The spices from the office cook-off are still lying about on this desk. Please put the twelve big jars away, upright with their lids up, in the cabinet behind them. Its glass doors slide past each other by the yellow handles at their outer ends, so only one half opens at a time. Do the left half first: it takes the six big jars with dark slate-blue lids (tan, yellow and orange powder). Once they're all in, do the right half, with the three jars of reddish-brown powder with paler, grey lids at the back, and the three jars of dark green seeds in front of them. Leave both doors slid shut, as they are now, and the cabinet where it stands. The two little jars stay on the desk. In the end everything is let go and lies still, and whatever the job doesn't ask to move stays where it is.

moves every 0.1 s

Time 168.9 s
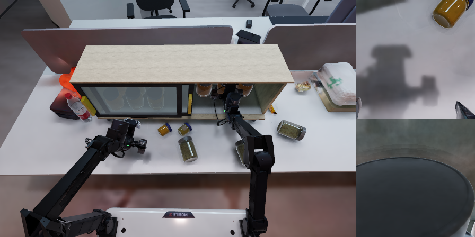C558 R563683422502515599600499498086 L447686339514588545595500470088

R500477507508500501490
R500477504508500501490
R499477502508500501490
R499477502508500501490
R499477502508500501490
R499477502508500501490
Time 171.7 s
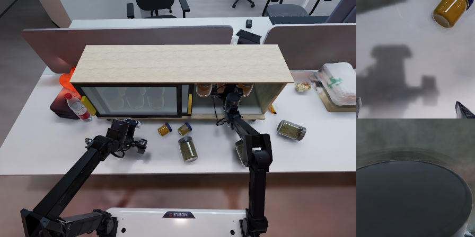C558 R562680425502505600600501498087 L447686339514588545595500470088

R500508497
R501517493495501499500
R501523483493501499500
R500524476492501499500
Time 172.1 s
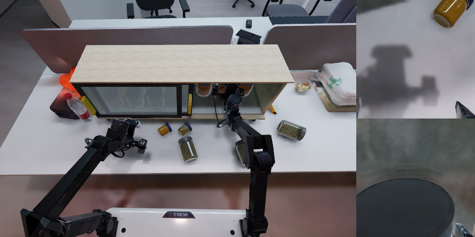C558 R563678421501502600600501499088 L447686339514588545595500470088

R498521469492500499500
R497520464491500499500
R492522464486499499500
R487525465481498498500
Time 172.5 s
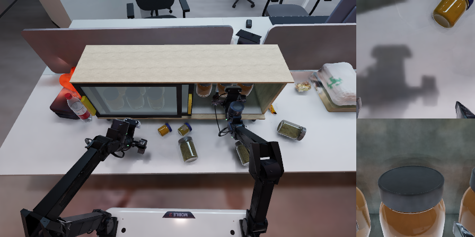C558 R561676409501505600600501499088 L447686339514588545595500470088

R482530466476497498500
R480536466473497497500
R480540465471497497500
R480540464470497496500
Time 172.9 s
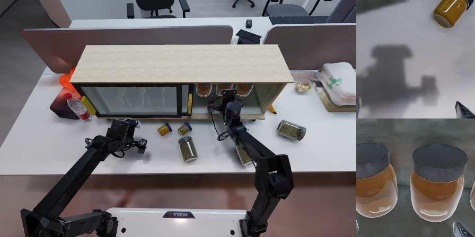C558 R552676396495528596600500505088 L447686339514588545595500470088

R481539463469497496500
R480538462469497496500
R481535461470497496500
R482535460471497496500
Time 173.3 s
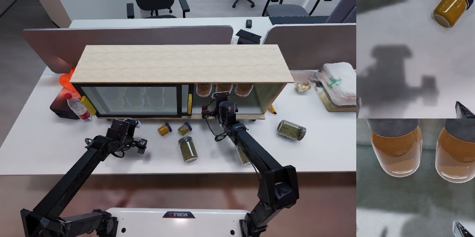C558 R543680384490552585599501511088 L447686339514588545595500470088

R483534458471497495500
R483533457471496495500
R483532456471496495500
R484531455471496495500
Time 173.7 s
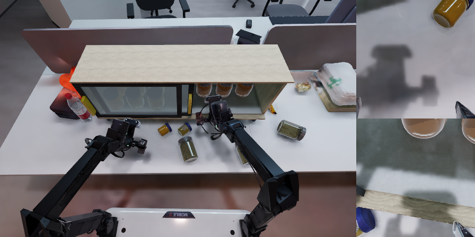C558 R535682372487572569599502516088 L447686339514588545595500470088

R483531454471496495500
R483532454470496494500
R483533454470496494500
R484531453470496494500
